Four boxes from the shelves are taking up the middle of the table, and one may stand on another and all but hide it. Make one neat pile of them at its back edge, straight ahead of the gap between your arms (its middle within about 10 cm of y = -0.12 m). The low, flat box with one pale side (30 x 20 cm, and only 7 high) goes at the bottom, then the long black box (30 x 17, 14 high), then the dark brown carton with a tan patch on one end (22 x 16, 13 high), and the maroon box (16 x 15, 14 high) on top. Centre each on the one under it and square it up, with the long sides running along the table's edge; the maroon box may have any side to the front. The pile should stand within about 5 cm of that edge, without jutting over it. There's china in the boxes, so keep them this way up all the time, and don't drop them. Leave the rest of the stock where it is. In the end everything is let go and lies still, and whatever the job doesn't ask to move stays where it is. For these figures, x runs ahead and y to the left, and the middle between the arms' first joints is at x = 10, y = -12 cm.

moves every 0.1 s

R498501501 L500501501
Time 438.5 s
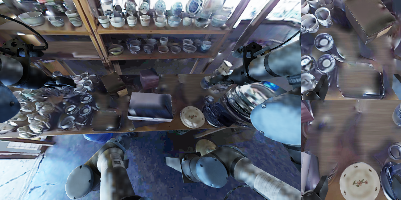C558 R592586332499589545600499505087 L409584321496589546600501507088

R496502502500498500500 L500502502
R484506509501493500500 L499507507500503500500
R473510516501489499500 L498511511501506500500
R455518526502482499500 L497518518501510499500
R444522532502478498500 L497522523501511499500
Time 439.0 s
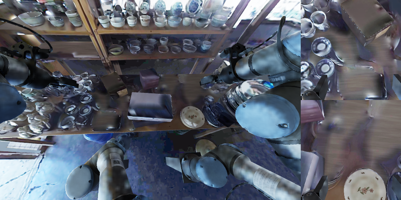C558 R581590338492588546598497521087 L408589326500588547600500499088

R435526537502473498500 L496526527501513499500
R432526538502473498500 L496527528502514499500
R432527539502472498500 L496528528502514499500
R431527539503472498500 L496528528501514499500
R431527539503472498500 L496528529501514499500
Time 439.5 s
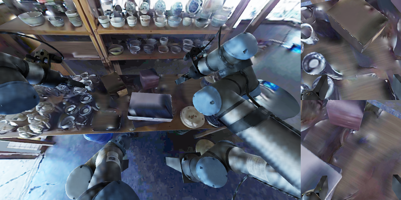C558 R551602355476587543580493560087 L406601338511587548598499478088

R430526539503472498500 L495528529501514499500
R431526538502472498500 L496528529502514499500
R431526539502472498500 L496528528502514499500
R431526539502472498500 L496528528502514499500
R431526539503472498500 L496527528501514499500
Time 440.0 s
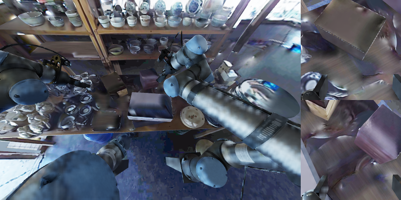C558 R520614372462587532547488588087 L404614351523586546590499457088

R431526538503472499500 L496526528502514499500
R431526538503472499500 L496526529502514499500
R431527539502472498500 L496527529502514499500
R431527538502472498500 L496527529501514499500
R432528538502472498500 L495527528501514499500
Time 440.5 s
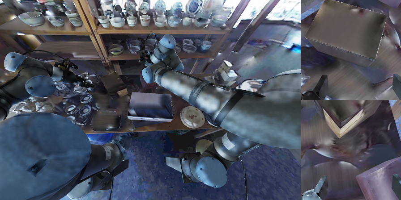C558 R493625388454587518509484598087 L402625362533584542580498440088

R432527537503472498500 L495527528502513499500
R432528538503472498500 L495527529502513499500
R432528538502472498500 L496527529502514499500
R434528537502473498500 L496526528502514499500
R436526535502474498500 L497526526502513499500
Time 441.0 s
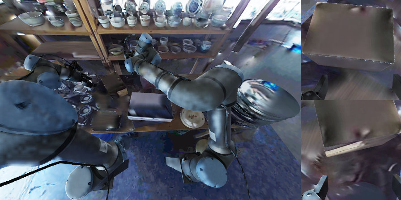C558 R460637407453588500463480591087 L400638376544582536564499423088

R447522528502479499500 L497521521501510499500
R458518523501483499500 L498517518501509500500
R476512512501490499500 L499510510500505500500
R486507507501494499500 L499506506500503500500
R495504501 L500502502
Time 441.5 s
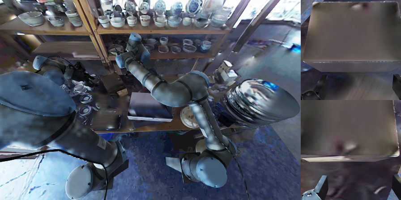C558 R446643414454589492446479581087 L399643382547582532557500418088

R497502501
R499502500
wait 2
R499503499 L500502501
R498505499 L500504501
R496517498 L502516503
R493527498 L505527505
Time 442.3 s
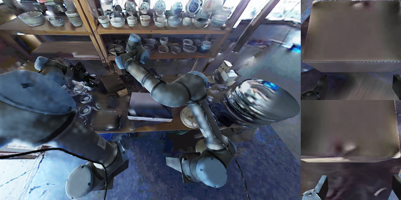C558 R444647414455589492445479581087 L399647383547582532556500417088

R492542496 L507541506
R492546496 L506546505
R493547495 L507547504
R493544495 L507544504
R492532494 L509531505
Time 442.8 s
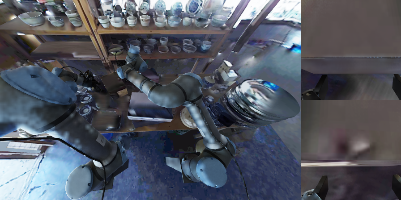C558 R441665412455589492445479581087 L402666385547582532556500417088

R491522494 L509522505
R491509494 L510509505
R492505495 L509505505
R495502496 L506501504
R496501497 L504500503
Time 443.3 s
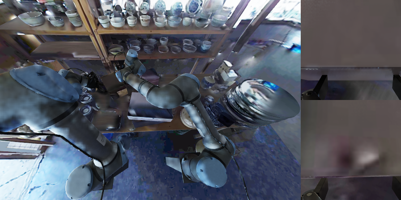C558 R438669410455589492445479581087 L405670387547582532556500417088

R498500499 L502499501
R498498498 L502497501
R498494499 L501493500
R498490499 L501489500
R498486499 L501486501
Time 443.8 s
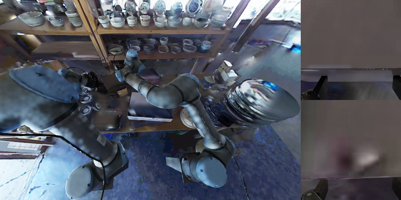C558 R438669410455589492445480581087 L405668387547582532556499417088

R498484499 L501487501
R498486499 L501490501
R498490499 L501493500
R498493499 L500496501
R498494499 L500497501
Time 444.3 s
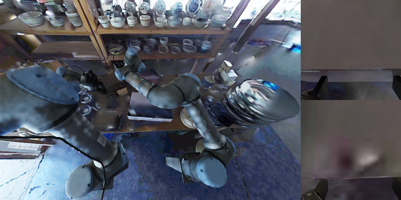C558 R438666410455589492445480581087 L405665388547582532556499417088

R498495499 L500498501
R498496499
R498497500
R499498500
R499498500
